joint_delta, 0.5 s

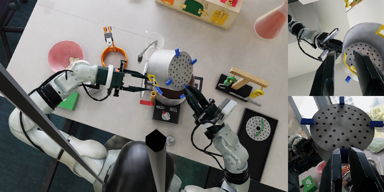R joints -28 -43 -3 -37 91 35 4, 267 -29 283, 48 85 21, 84 -38 -39, 9. L joints -41 102 -31 -22 100 9 49, 246 87 257, 24 -94 -24, 95 18 27, 23. Camera 87 24 936, 18 7 -98, 38 -92 0

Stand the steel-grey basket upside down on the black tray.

R680419347530430488647491 L515521499509478529513501
